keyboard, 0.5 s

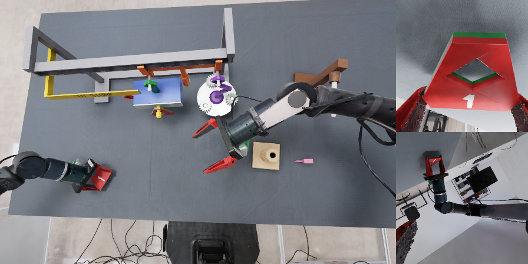R -20 455 23, -82 34 -46, 27 -48 -84, 97. L -399 682 -74, 42 87 -25, 53 -1 85, 72. Camera 717, -7 99 15, 100 7 0

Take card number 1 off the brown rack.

L> f5 s1 x16
